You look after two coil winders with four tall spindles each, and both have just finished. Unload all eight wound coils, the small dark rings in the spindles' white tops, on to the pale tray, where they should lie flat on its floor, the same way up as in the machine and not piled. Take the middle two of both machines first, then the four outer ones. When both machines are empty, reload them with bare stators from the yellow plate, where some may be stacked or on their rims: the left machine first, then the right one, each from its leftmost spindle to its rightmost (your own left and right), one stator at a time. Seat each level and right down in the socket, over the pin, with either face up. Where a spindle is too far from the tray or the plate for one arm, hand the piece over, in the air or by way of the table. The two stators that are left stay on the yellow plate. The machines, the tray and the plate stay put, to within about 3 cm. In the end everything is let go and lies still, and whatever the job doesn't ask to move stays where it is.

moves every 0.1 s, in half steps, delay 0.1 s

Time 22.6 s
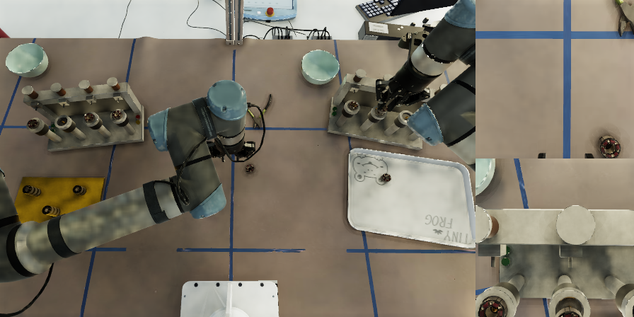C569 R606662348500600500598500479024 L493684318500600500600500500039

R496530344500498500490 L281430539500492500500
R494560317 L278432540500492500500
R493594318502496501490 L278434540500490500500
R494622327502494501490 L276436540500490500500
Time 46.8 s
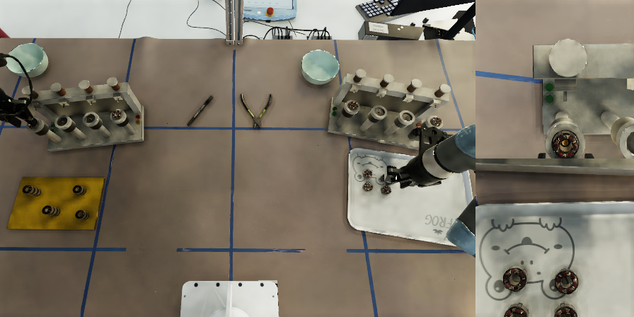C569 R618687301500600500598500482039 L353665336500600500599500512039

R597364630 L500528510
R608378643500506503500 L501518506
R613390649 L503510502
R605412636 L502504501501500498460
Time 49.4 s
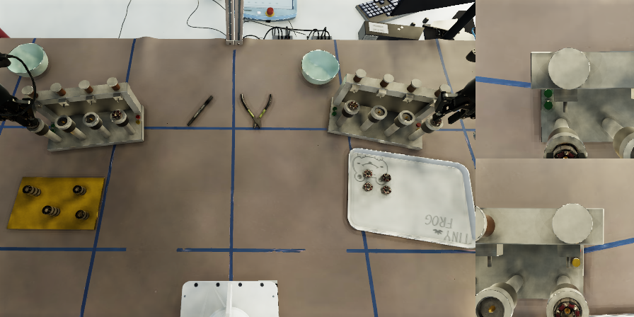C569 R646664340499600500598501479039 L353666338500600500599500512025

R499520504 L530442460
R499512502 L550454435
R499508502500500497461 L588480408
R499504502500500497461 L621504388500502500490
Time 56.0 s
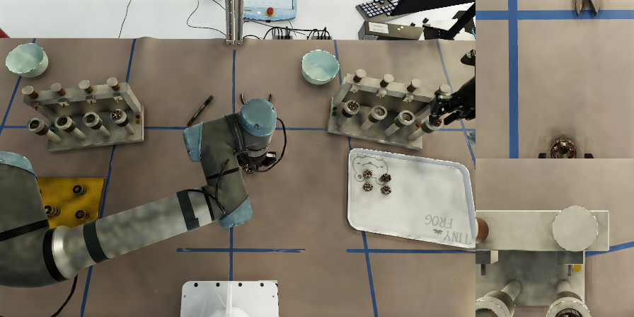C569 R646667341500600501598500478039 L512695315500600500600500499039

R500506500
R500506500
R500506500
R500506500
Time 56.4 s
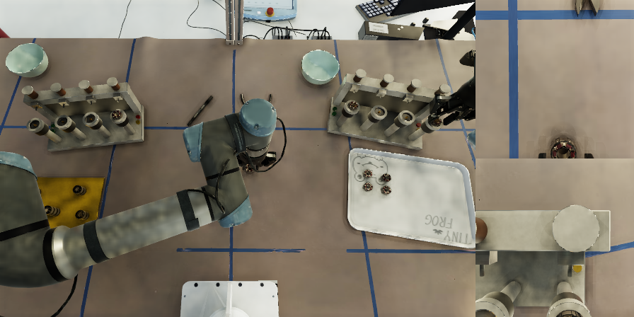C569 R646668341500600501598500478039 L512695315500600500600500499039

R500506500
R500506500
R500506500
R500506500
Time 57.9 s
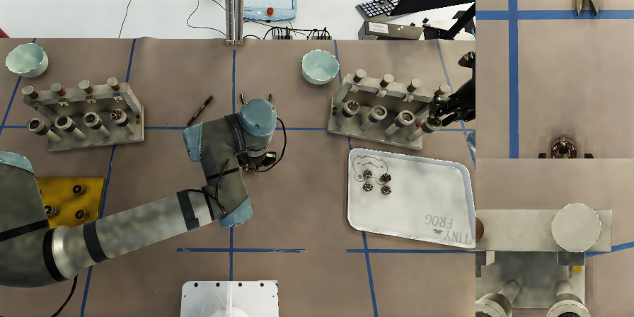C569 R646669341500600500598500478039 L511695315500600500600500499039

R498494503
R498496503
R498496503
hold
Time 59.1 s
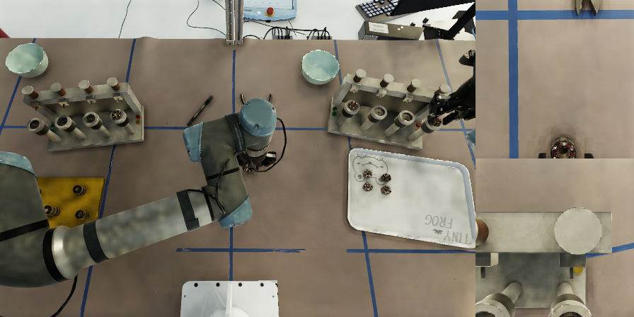C569 R645668342500600501598500478039 L512695315500600500600500499039

R504502495499500502460 L468426509
R502502497497500500460 L423410522
R502502497 L384402530500496500500
R504502498498500499473 L347406539
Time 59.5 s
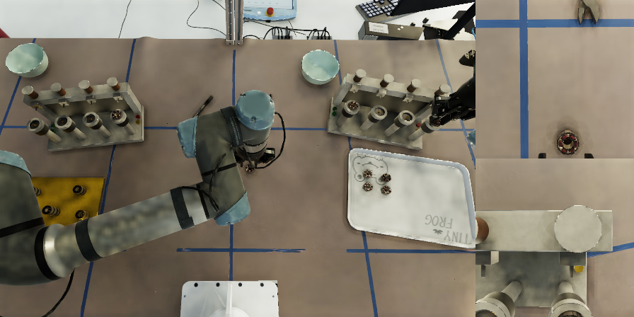C569 R645668341500600500598501478025 L508687315500600500600500499039

R501502498500500500475 L322412545500492500500
R501502498500500500475 L305422547500492500500
R501502498500500500475 L297430549500490500500
L291438549500490500500
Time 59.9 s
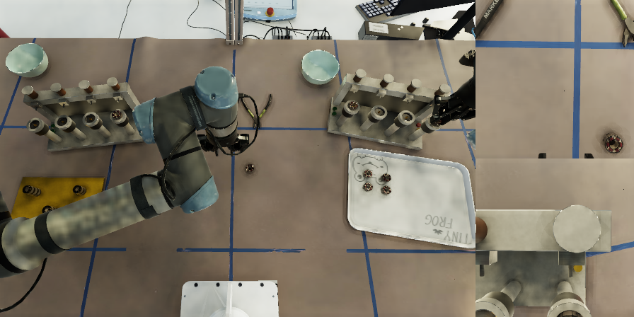C569 R645668341500600500598500478024 L489676320500600500600500502039

L290444551500490500500
L287448551499490502500
L287452551499490502500
L286456553499490502500
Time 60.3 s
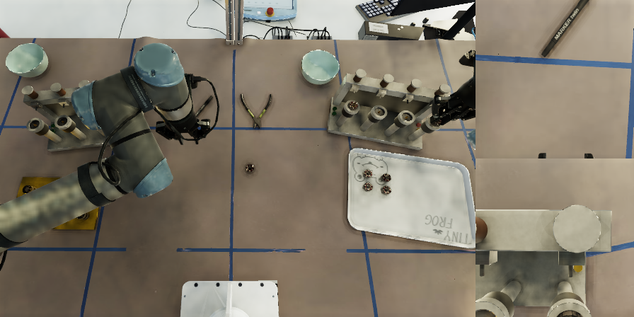C569 R645668341500600500598500479024 L464669326500600500600500506039

L284460552500490500500
L290464551500492500500
L294468549500492500500
L320474544
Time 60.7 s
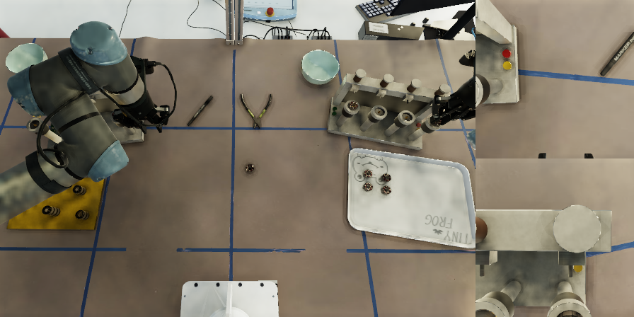C569 R645668341500600500598500479024 L439665333500600500600500510039

L342478538
L380484529
L407488522
L439492514
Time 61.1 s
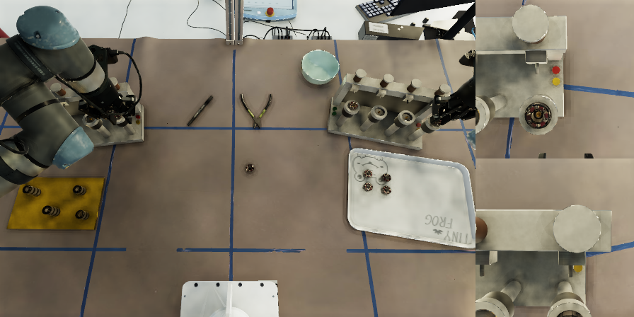C569 R645668341500600500598500479024 L419662337500600499599500511039

L463494509
L480496507
L489498504
L493498502
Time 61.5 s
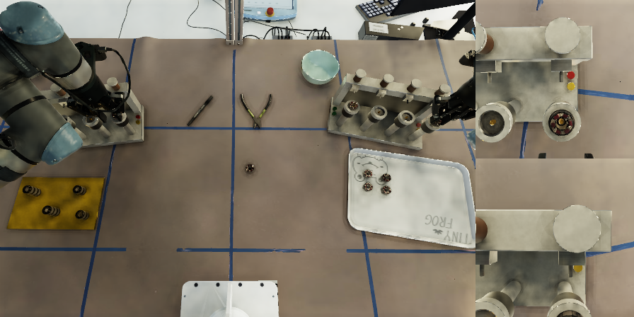C569 R645668341500600500598500479024 L414661338500600499599500512039

L496500502
hold
hold
hold
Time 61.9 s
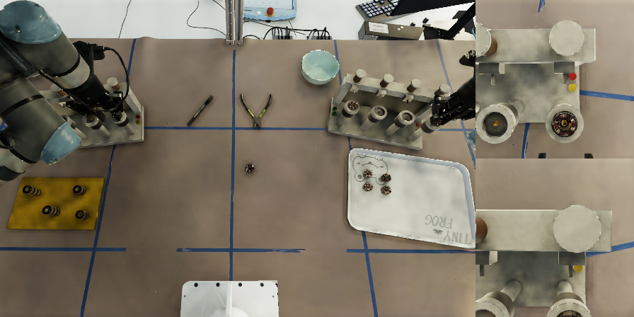C569 R645668341500600500598500479024 L413661339500600500599500512039

hold
R503500500 L499506512
R503498500 L499512524
R503494500 L498524536
R503488500 L499530547500498500500
R501478498 L500536540
R500470500 L499536532
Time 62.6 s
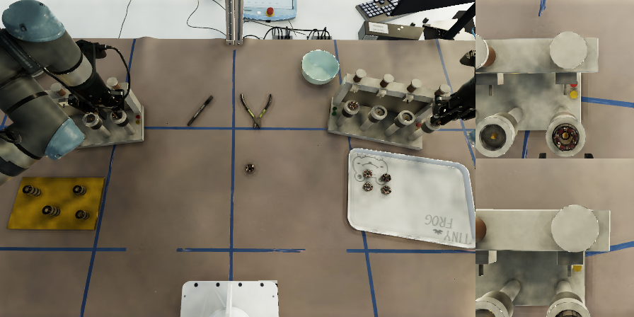C569 R646668341500600500598500479024 L413664342500600500599500512039

R496456492 L500532520
R491444488 L501526511
R474450458 L502518504501500498461
R459462431 L504510501500500500461
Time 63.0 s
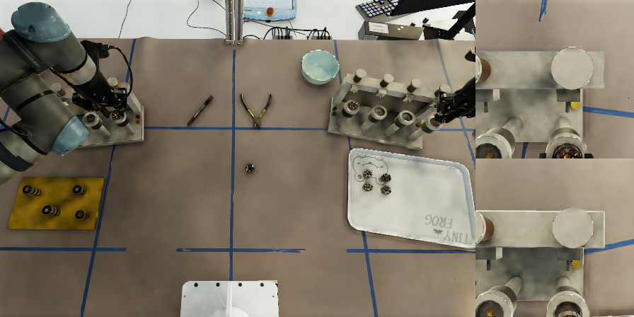C569 R645663340500600500598500478024 L412668345500600500599500513039

R439492393 L504506498500500500461
R420520364500498500490 L501504498
R409546342 L501502498500500500473
R402564332501496498490 L501502498500500500475
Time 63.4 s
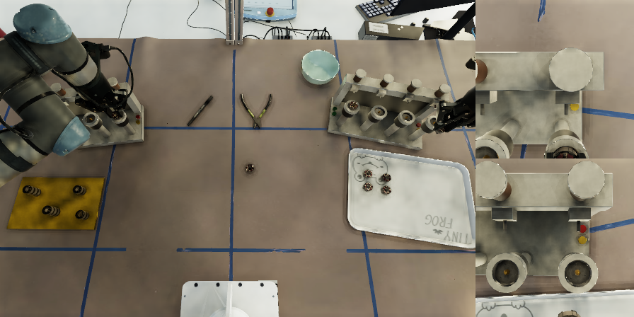C569 R639661329500600500598500478024 L412668346500600500599500513025

R400580328 L501502498500500500475
R400592328500496500490 L501502498500500500475
R402604332
R405614337502496501490
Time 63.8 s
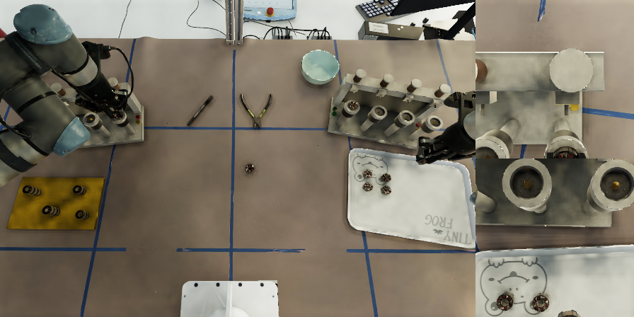C569 R627671309500600500598500480024 L413668346500600500599500513025

R419618362
R433620386
R454608419
R472598448
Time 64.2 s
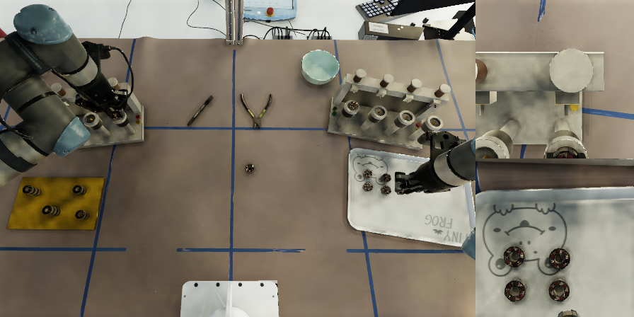C569 R617684292500600500598500481024 L413668346500600500599500513025

R485578471
R492562484
R495546494
R495534496
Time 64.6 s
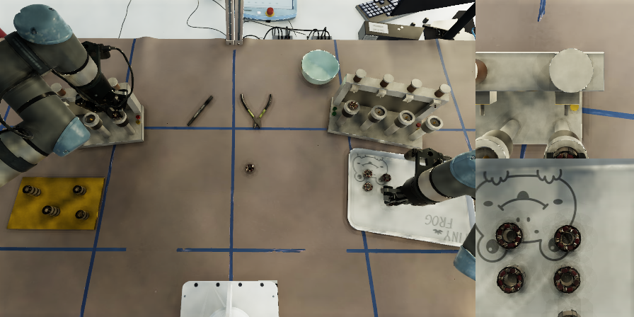C569 R615695288500600500598500481024 L413668346500600500599500513025

R497520498500498500515
R496512499500498500515
R497506500500498500515
R497502500500500500515
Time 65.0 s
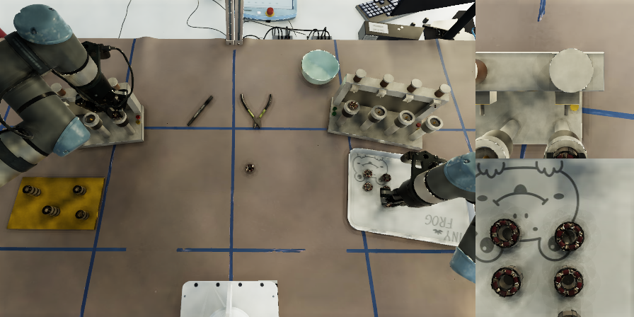C569 R615698287500600500598500482025 L413668346500600500599500513025

R497502500500500500512
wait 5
R500486500
R500470500
R482444504
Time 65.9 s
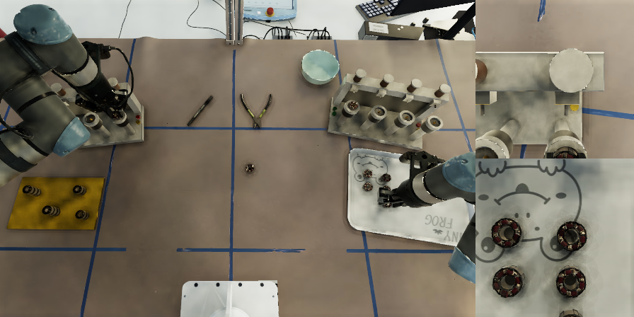C569 R614698287500600500598500482039 L413668346500600500599500513025

R464420508
R417410517500496500500
R374404527
R332412535500492500500
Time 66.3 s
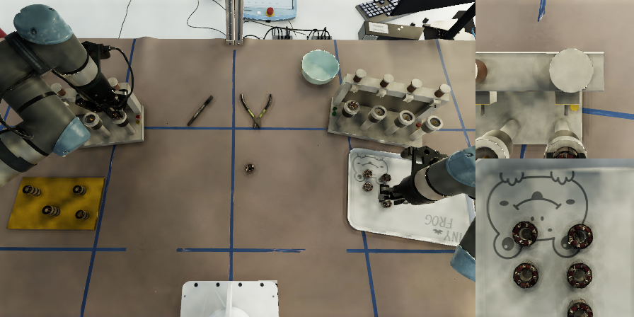C569 R610690288500600500598500482039 L413668346500600500599500513025

R307420539500490500500
R292434542500488500500
R282446542500488500500
R278460544499488502500
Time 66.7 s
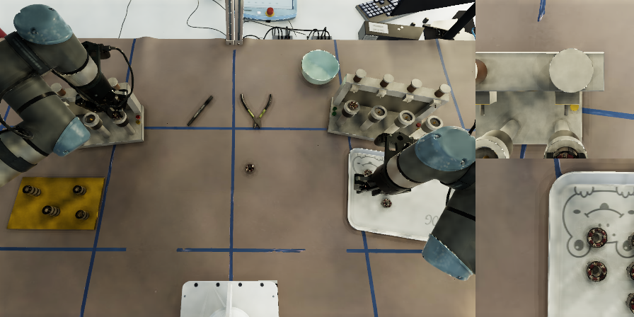C569 R588681293500600500599500486039 L413668346500600500599500513025

R273470543499486502500
R274484546500486500500
R272494545500486500500
R272506545500488500500
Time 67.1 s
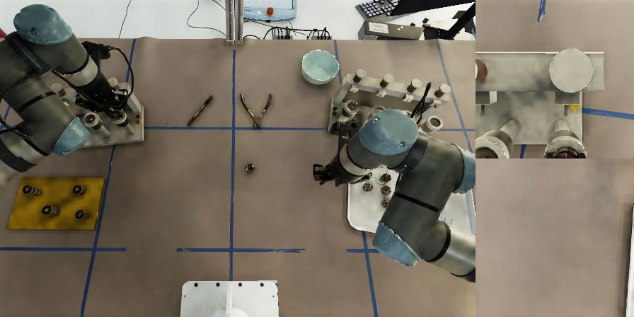C569 R561677298500600500600500491039 L413668346500600500599500513025

R272516545500488500500
R278530544500490500500
R283542543500490500500
R314554536500492500500
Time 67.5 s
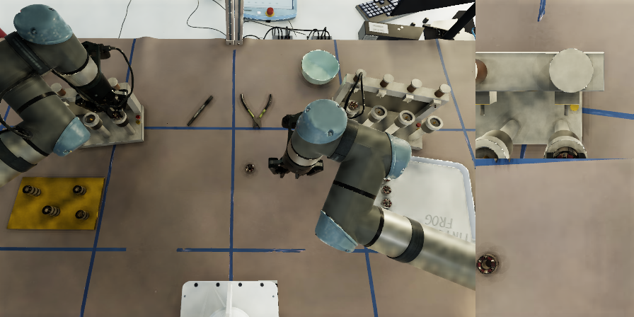C569 R534679304500600500600500496039 L413668346500600500599500513025

R344562529500494500500
R389560521
R427558513
R457542507
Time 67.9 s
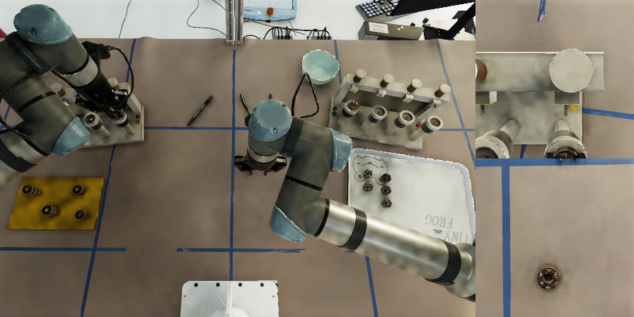C569 R515686308500600500600500498039 L413668346500600500599500513025

R478528503
R489516501
R494508501
R497504500
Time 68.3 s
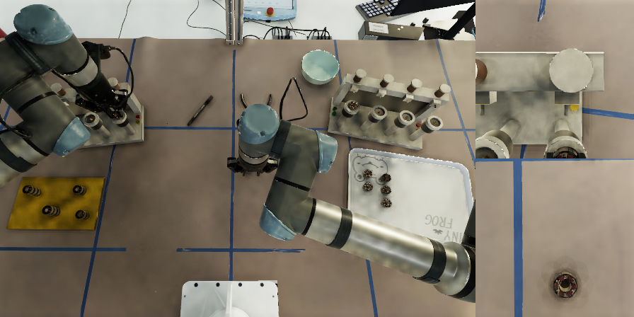C569 R511690309500600500600500499039 L413668346500600500599500513025

hold
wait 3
R500506513
R501514526
R501528538
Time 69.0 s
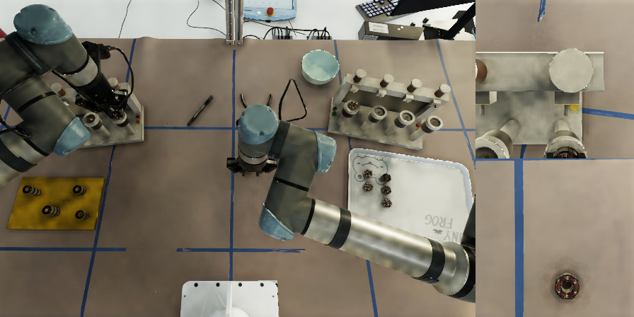C569 R511691309500600500600500499039 L413668346500600500599500513025

R501538551
R500542543
R500544533
R501536521
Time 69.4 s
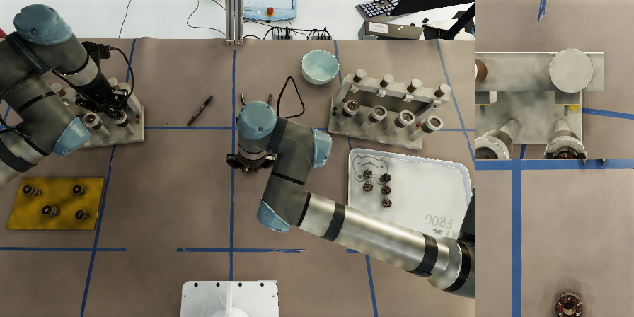C569 R510695313500600500600500499039 L413668346500600500599500513025

R502530514
R501518508500500500460
R501508506500500500460
R502504504500500500460
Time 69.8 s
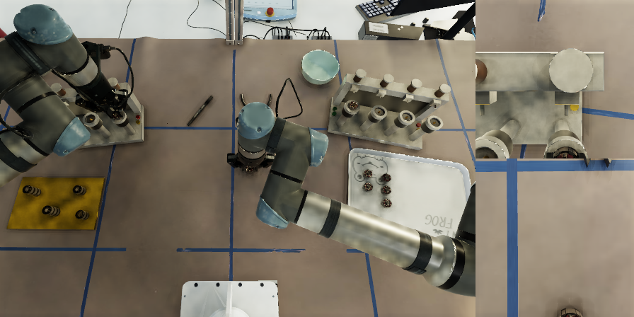C569 R510699315500600500600500499039 L413668346500600500599500513025

hold
R502500501500500500473
R502500501500500500475
R502500501500500500475
